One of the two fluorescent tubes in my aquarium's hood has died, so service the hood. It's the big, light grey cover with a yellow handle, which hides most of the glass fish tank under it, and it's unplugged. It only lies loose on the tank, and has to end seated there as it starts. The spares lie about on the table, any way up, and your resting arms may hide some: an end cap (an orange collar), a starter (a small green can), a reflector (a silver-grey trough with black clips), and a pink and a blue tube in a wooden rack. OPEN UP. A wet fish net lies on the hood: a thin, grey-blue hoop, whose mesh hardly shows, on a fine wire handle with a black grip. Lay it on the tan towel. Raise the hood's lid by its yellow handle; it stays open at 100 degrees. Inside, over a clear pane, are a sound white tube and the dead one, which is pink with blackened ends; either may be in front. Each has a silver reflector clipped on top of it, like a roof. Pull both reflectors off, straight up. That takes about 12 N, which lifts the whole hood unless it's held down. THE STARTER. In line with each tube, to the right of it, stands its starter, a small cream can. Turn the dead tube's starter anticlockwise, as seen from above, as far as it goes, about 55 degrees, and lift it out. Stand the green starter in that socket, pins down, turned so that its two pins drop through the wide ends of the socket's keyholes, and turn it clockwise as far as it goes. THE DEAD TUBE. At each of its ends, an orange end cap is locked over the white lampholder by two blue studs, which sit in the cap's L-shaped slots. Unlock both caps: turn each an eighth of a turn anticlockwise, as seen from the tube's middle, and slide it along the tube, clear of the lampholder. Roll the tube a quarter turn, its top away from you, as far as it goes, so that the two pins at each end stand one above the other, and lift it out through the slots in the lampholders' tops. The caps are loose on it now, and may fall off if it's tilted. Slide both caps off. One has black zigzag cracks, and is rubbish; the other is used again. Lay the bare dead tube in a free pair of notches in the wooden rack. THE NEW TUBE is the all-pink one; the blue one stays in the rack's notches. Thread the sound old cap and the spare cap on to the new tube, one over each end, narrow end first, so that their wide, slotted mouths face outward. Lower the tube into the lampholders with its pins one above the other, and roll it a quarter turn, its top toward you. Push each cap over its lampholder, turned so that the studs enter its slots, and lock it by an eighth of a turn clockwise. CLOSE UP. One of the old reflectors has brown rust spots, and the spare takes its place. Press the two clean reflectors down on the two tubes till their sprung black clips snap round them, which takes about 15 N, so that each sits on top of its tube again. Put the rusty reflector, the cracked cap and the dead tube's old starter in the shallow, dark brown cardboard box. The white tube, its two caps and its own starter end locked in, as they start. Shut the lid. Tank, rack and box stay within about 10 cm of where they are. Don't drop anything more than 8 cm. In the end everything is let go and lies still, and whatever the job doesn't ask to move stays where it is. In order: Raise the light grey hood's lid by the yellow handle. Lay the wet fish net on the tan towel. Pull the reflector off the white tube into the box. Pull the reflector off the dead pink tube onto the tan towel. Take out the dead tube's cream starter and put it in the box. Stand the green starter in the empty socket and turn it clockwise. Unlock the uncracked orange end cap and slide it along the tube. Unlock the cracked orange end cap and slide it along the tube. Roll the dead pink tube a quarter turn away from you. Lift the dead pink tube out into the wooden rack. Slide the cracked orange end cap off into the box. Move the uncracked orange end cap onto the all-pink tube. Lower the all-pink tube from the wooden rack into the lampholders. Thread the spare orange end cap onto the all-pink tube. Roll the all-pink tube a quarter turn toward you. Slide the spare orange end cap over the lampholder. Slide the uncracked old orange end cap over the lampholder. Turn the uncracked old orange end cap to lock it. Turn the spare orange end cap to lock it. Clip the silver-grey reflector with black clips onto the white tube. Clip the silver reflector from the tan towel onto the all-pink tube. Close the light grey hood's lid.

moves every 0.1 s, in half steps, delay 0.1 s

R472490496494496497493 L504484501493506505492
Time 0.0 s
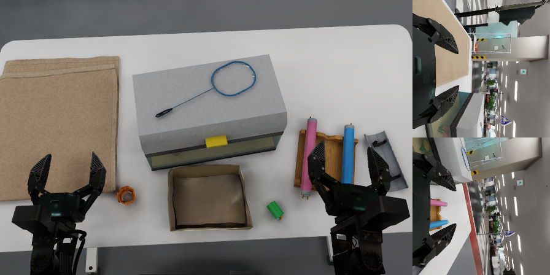C566 R570672328510508599598515489094e565650178 L425686328498507600600494503095e441654182

R444478495490492497493 L508468501487514508492
R428468492490488497494e547492496 L508452501486518512493e412478478
R426478492488488496492e560494506 L506454501484516512489e395472484
R420486491489488494494 L514456500484520514492
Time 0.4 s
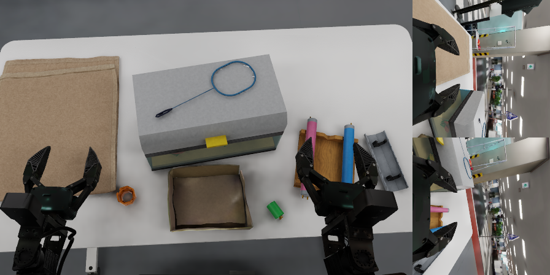C566 R558668327505516599599510494087e570649178 L426680328507519598600499493086e431651180

R420490493488488496500 L516454500486520512494
R422490494488488496493e537506527 L510454501486518512490
R424492494490490497494e544508536 L510456503486516512492e433480519
R418492493491488495500 L511452506486516512494e434480529
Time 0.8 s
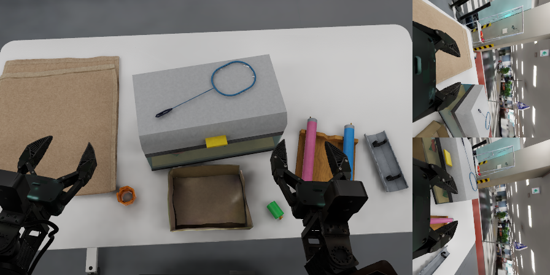C566 R543668325499525597600507500079e575650182 L429673327517532593598505480075e417647182

R418496493488488496493 L515458506486518512491
R422492494488488496494 L517456508488518513493
R424492494490490497500e504516549 L517462508486516512494
R424492494490490497493e504518557 L521464509486518512492
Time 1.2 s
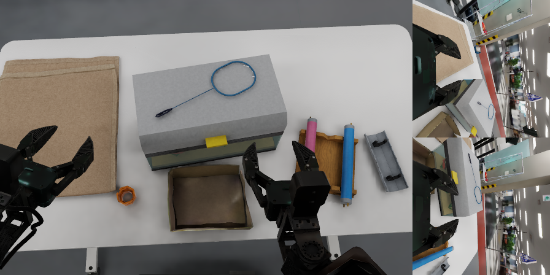C566 R528668323493534594600504506073e574653189 L433668328525545586594509468068e406644190

R420494495488488496495 L525466509488518513494
R420492495490488497500 L525468511488516513500
R420492493490488497500 L533474510487518510494
R422496492488488496500e472514559 L535474513487518510495
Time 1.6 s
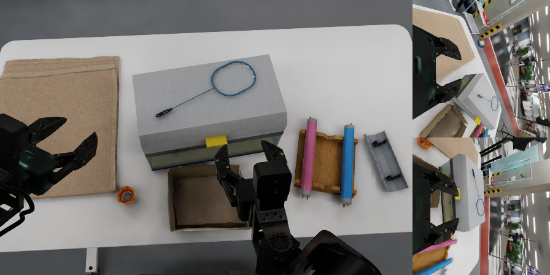C566 R513669321487543590599501514068e571656199 L439664328532556577589511455061e398641204

R422494494488490496500e471512563 L535478513486518512500
R456494500496494497500 L544480516484520514495
R482496502 L552482515480524515495
L558478518480526515493
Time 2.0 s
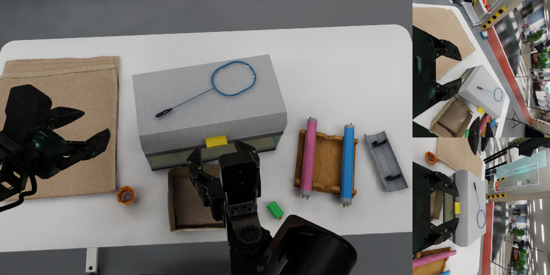C566 R503668321483546587598501518068e567658207 L448662329537569562580511441056e394635224

Re521498521 L556478522480524517495
Re525498524 L558480520478524517493e488400632
L551478523480524517495
L519482523490512513500
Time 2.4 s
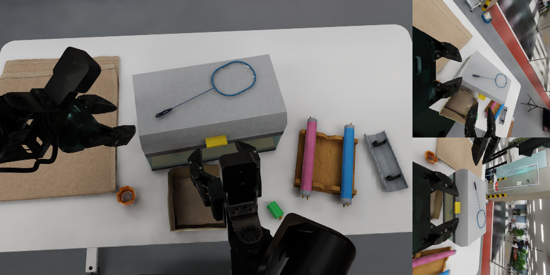C566 R503668321483546587598501518068e570657209 L461660331538582542567507426049e394622248

L522486513490512511495
Re525496526 L529494508485514510495e516430561
Re529496528 L530488514487514510500
R501498504 L519490511493508507500
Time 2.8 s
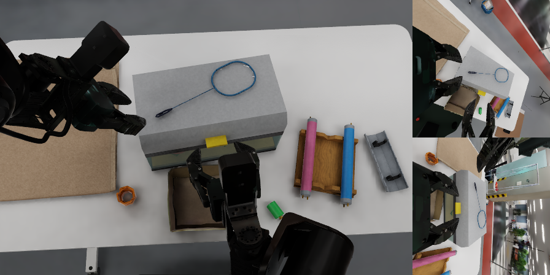C566 R503668321483546587598501518068e572657210 L466658333536588531559504420044e396609260

L515494506495508505500
L516498504493508505500e511454526
Re521496521 L517496506493508505500e512450528
Re523496523 L511494510495506507500
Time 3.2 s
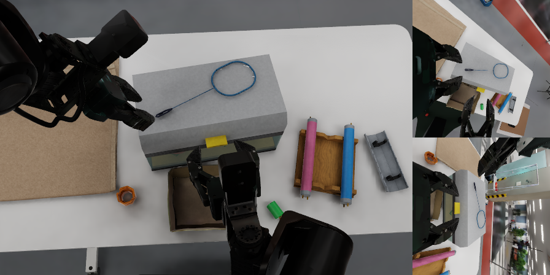C566 R503668320483547587598501518068e573657212 L470658333535590524554502416044e399602266

L513494508495506505500
L516496504496506503500
L511496506495504505500e514456518
L510496503496504503500e508454513
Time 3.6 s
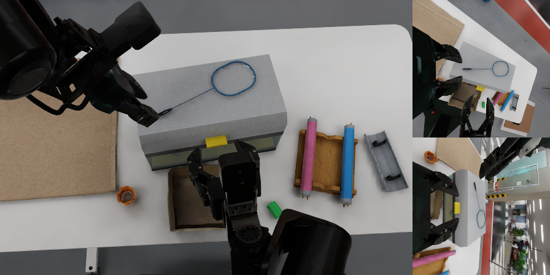C566 R503668321483546587598501518068e575656214 L473658333534592519551499414044e401596269

Re516496516 L499494508
Re514496514 L497498504
hold
hold
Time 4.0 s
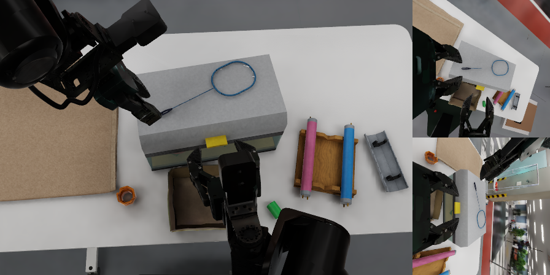C566 R503668321483546587598501518068e577656215 L473657334532593518550500413044e402592271

hold
hold
R501524504498500500494 L511528510500498500494
R503546510500502498494 L520554517500498498494
R503542508500502498495 L517554508496498497488
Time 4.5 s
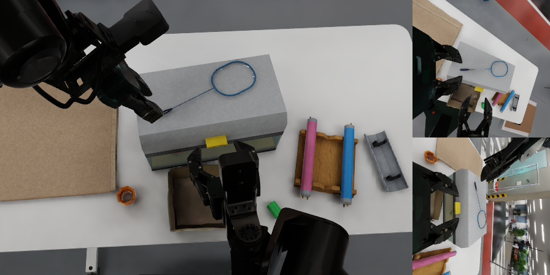C566 R504671322484546587598501517064e577656215 L475661336533592520551500414040e403593271

R497532510 L510540503496498499490
R497520520 L509532507500500500493e507492505
R500512518 L508526503e501486504
R499504510e508496519 L496514503
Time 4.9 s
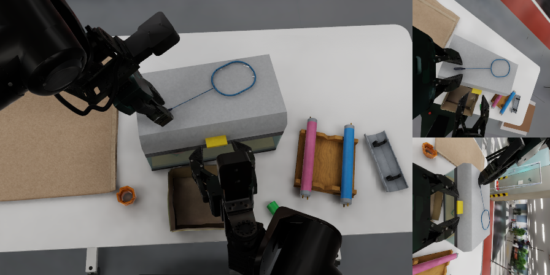C566 R503677325484547587598501518062e578656216 L478668337534592518551498414031e405595272

R499502504500500500494e510496515 L496502503500498502494
R500502502500500498494 L498502502500498500494
R500500500500500500488 L498500500500500500488
R500500500500500500488 L498500500500500500488
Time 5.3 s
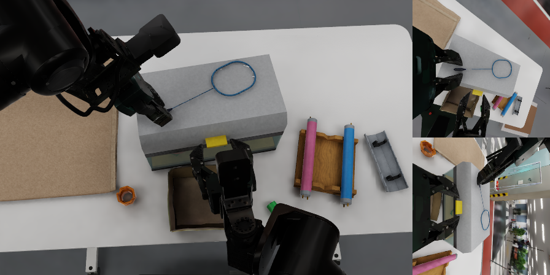C566 R503677325484547587598500517056e579656218 L478668337533593518551498414024e405594273

R500500500500500500488 L498500500500500500488
R502500500500500500488 L498500500500500500489
R500500500500500500488 L498500500500500500491
R500500500500500500488 L498500500500500500492
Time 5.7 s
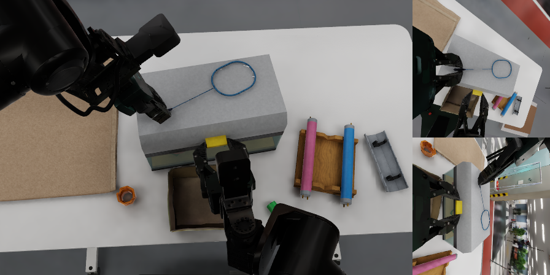C566 R503677325484547587598500517044e579656218 L478668337533592518551499414009e405594273

R500498500500500500488 L500500500500500500494
R500498500500500500494 L500500498500500500495
R500500500500500500494 L500500498500500500495
R500500500500500500494 L500502500500500500495
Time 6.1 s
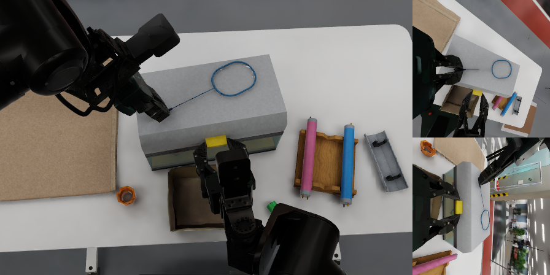C566 R503677325484547587598500517044e579655218 L478668337533592518551499414005e405594272

R500500500500500500504 L500502500500500500504
L488474500
L476446501
L475438505
L459468505e472462482
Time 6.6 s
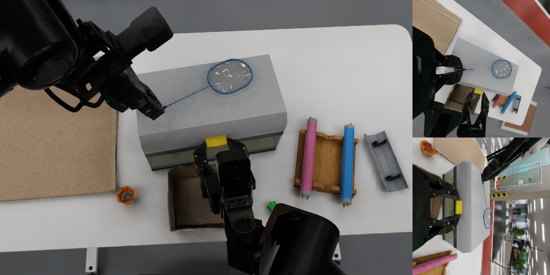C566 R503677325484547587598500517044e579655218 L474661337533593518551498414005e402591271

L439498500e460472470
L417512501
L452506500
Re509496511 L452502498
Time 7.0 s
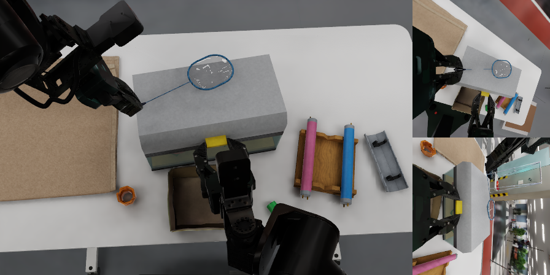C566 R503677325484547587598500517044e579655218 L462662337533593518552498415005e395587265

Re511496512 L442498498
L419500501
L454500500
L454500500
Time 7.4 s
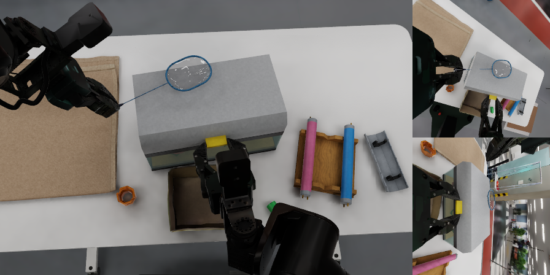C566 R503677325484547587598500517044e580655219 L451662336533593518552498415005e390585260

L444498499
L421498500
L454498500
L452498500
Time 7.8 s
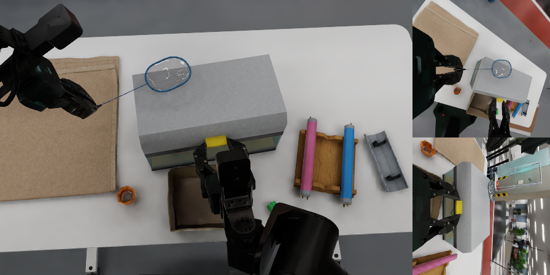C566 R503677325484547587598500517044e580655219 L440662336533593518552498414005e385585254

L439498500
L419500501
L451500502
L452498500
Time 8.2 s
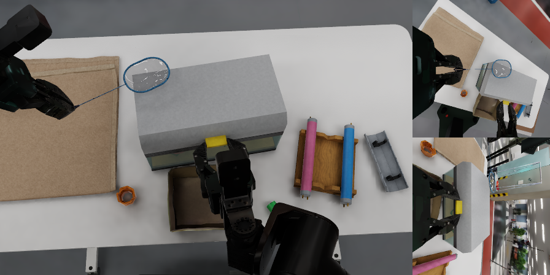C566 R503677325484547587598500517044e580655220 L428662336533593518552498414005e382584249

Re507496509 L441496500
Re509496509 L419498501
L451500502
L452500500
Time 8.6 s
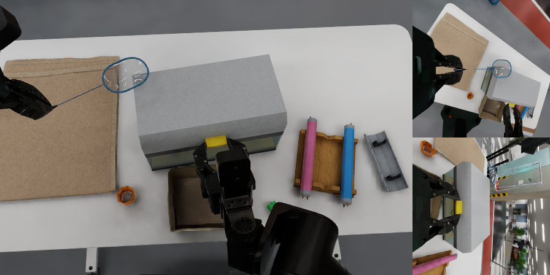C566 R503677325484547587598500517044e581655220 L417662335533593518552498414005e380584245

L439498500
L417500499
L450500499e494512487
L454510500e495514489
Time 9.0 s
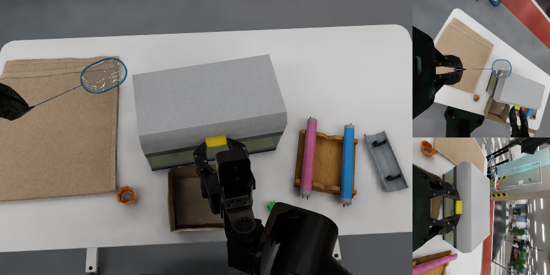C566 R503677325484547587598500517044e581655220 L405662335533593518551499414005e378585242

L446520499
L426526496
L440542498
L454560498
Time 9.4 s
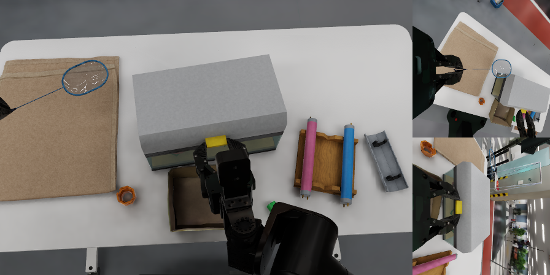C566 R503677325484547587598500517044e581655221 L395666335534592519551499414005e378588241

L460570495
L470570496
L476572499
L480570497
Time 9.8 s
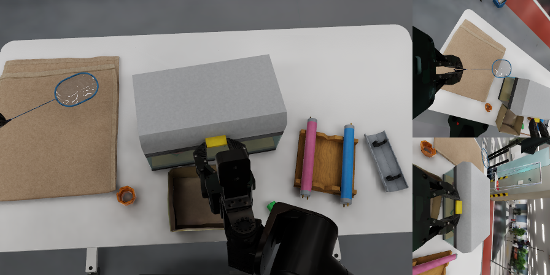C566 R503677325484547587598500517044e581655221 L388680335533592519551499414005e379591242

L486548496
L490538499
L492534503
L492536499
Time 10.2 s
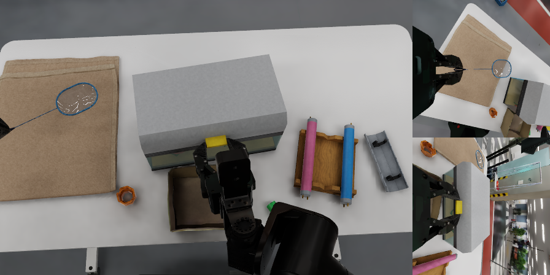C566 R503677325484547587598500517044e581655221 L385689335533592519551499414006e380595245

L492530499
L496522501
L496518501
L498516502
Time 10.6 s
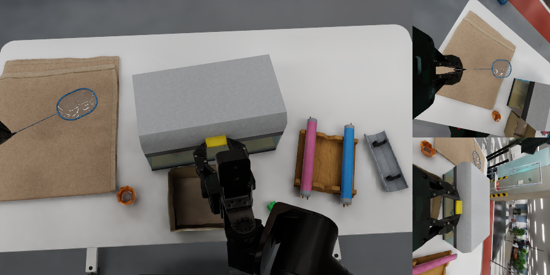C566 R503677325484547587598500517044e581655221 L384693335533592518551499414006e382597246

L498516502
L498516502e506518503
L498516500e504518501
L502510500
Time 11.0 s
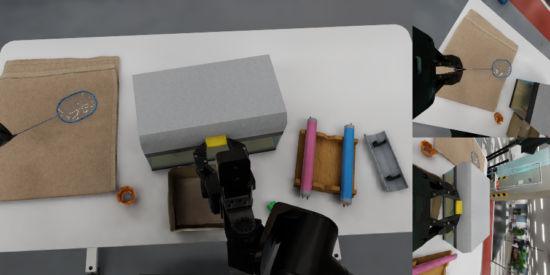C566 R503677325484547587598500517044e581655221 L383696334533593518552499414006e382599247

L502504502
L501498504
L504498503
L504500503
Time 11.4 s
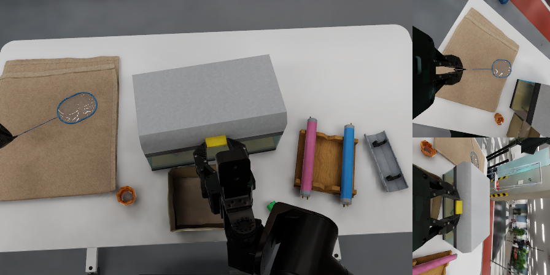C566 R503677325484547587598500517044e581655221 L383697335533592518551498414006e383601248

L504500503
L502500502
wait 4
R499486504 L500528500
R499474506504500501500 L500556500
R498448514510500501500 L501554496
R495430522512500504500 L501538494
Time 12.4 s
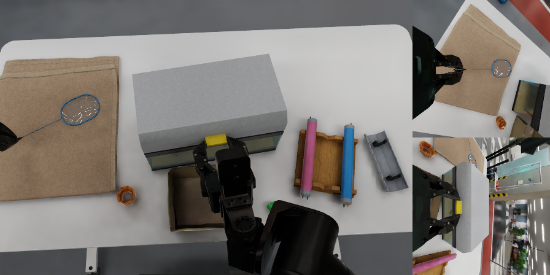C566 R503673326484545588598500518044e581654222 L383704335533592518551499414006e385604249

R496444518510500503500 L500518498
R495444526510500503500 L500510498
R494438531512500502500
R493428537514500504500
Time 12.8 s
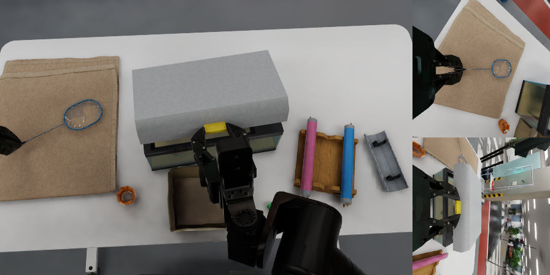C566 R502662331484539591598500518044e579654226 L383707335533592518551499414006e387606251

R492436543510500503500 L500502500500500500530
R491438549508500503500 L500502500500500500530
R491438553508500501500 L500502500500500500524
R494464531 L500500500500500500509
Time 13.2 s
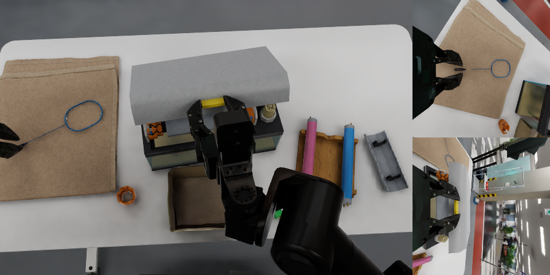C566 R500650340483533593598500518044e576653234 L383707335533592518551499414032e387606251

R493470537e494486546
R491466551e490480559
R489458565
R493476539
